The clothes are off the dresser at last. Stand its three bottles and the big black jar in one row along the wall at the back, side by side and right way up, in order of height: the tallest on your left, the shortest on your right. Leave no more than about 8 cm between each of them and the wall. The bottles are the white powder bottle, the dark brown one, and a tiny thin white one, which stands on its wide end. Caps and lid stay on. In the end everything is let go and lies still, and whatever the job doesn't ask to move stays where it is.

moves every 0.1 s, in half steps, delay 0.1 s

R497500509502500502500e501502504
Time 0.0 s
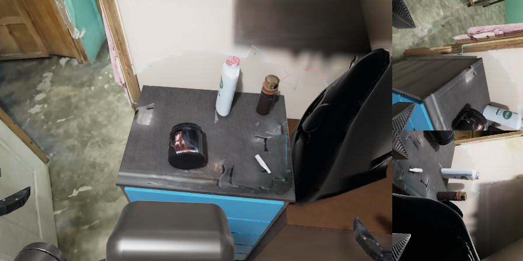C556 R604665310470524592595498532103e565674193 L386669327538557572589499454103e391680226

R488502533505500505500e504510511
R471504564510500512500e510520525
R451506592513498518500e515528536
R434506609514496522500e517532548
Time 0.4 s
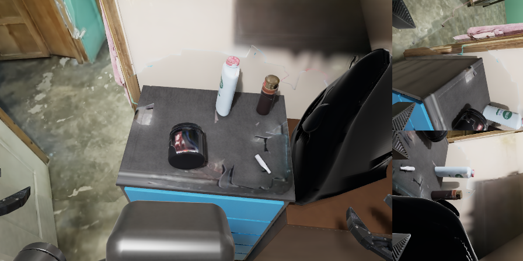C556 R601666319470518594595502530103e566676196 L386669327538557572589499454103e391680226

R415502619512496524500e518536554
R401502619511496527500e516534558
R388500611507492527500e516532558
R385500598504492524500e516528558
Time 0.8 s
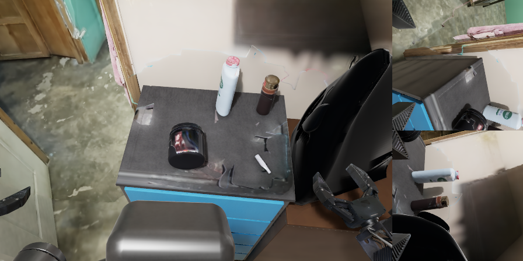C556 R582667345467505594593518532103e570683208 L386669327538557572589499454103e391680226

R389502583502492520500e511524553
R398502565499492516500e510518545
R419500545498494511500e508512535
R450500525499496506500e503508520
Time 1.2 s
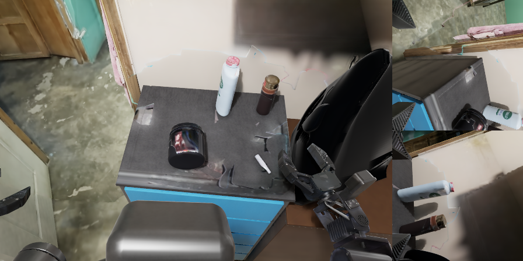C556 R565668358464501593590528534103e572687216 L386669327538557572589499454103e391680226

R477498508e501504508
R494496503
hold
hold
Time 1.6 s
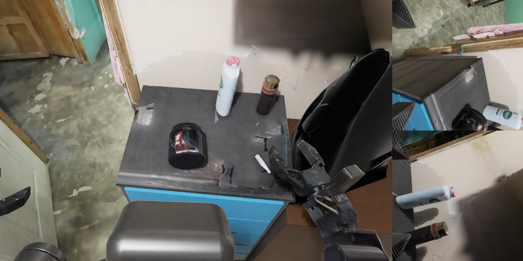C556 R561668360463501593589530535103e572688218 L386669327538557572589499454103e391680226

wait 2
R497502509e501502508
R491506530499502504500e503510526
R480510560497506509500e503516552
R460512586495506509500e504522579
R442514606493504507500e506520603
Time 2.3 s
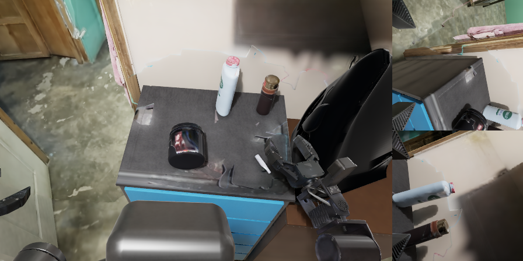C556 R559670368467502594589534531103e573689226 L386669327538557572589499454103e391680226

R425516617491504504500e507514619
R412516619487504498500e509504628
R401516615486504490500e508492635
R403514609487506482500e507480633
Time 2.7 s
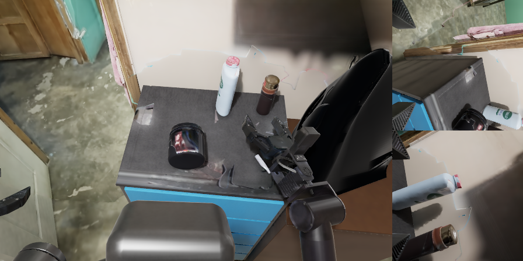C556 R545676392472510596590537522103e574691248 L386669327538557572589499454103e391680226

R416512596490506475500e506468627
R433508581490508469500e508460612
R457504567492510469500e507458598
R473498554497508470500e506460578
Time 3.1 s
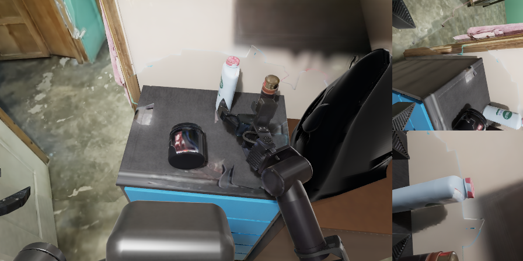C556 R531680410483524596597522512103e575686271 L386669327538557572589499454103e391680226

R489496539498508476500e504466556
R496496523500506486500e502478534
R498496511501502494500e500490514
hold
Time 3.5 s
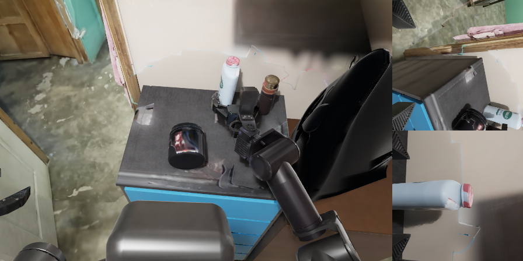C556 R529680416491527596599509506103e576680282 L386669327538557572589499454103e391680226

hold
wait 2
R500500510e497496507
R500502536e484490525
R495500566e472482546
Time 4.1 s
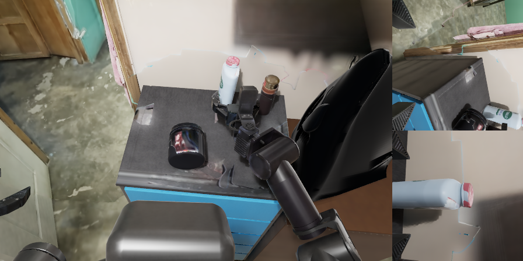C556 R529681418492527596600508506103e575679284 L386669327538557572589499454103e391680226

R490496579e463474557
R486492571e465472553
R488490547e474478537
R491494520e489490516
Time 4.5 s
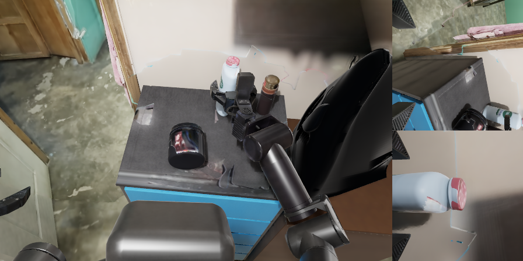C556 R528681432492527596600508506103e570675293 L386669327538557572589499454103e391680226

R495496505
R494500501
R496498501
R494498501
R494498499
R496500499
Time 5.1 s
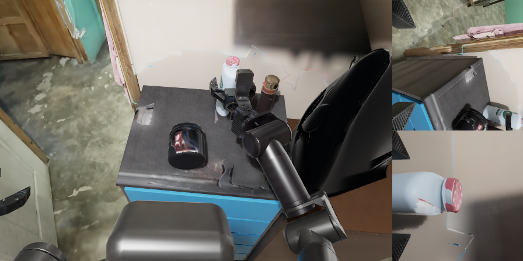C556 R528680434492527596600508506103e569674294 L386669327538557572589499454103e391680226

hold
hold
hold
R500500500500500500460
R500502500500500500460
